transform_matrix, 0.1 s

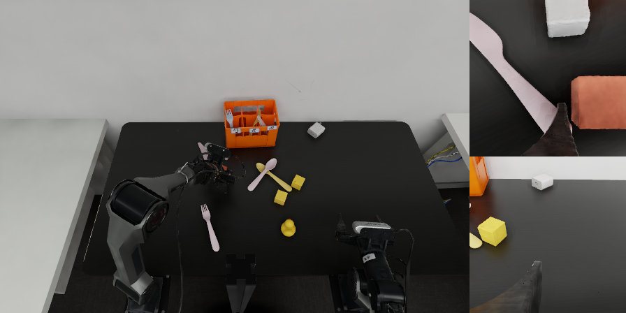R 170 -314 118, 92 -10 -39, -8 -100 5, 100. L 374 98 26, 43 -19 -88, -42 -91 -1, 57. Camera -97 46 880, 54 0 -84, -1 -100 0
right matrix: 0.388 -0.084 0.918 0.170 0.011 -0.995 -0.096 -0.314 0.921 0.047 -0.386 0.118; gripper: 0.100
left matrix: 0.799 -0.420 0.430 0.374 -0.373 -0.908 -0.193 0.098 0.472 -0.007 -0.882 0.026; gripper: 0.057

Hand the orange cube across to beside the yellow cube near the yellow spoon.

left matrix: 0.800 -0.415 0.433 0.374 -0.368 -0.910 -0.192 0.099 0.474 -0.005 -0.881 0.026; gripper: 0.053
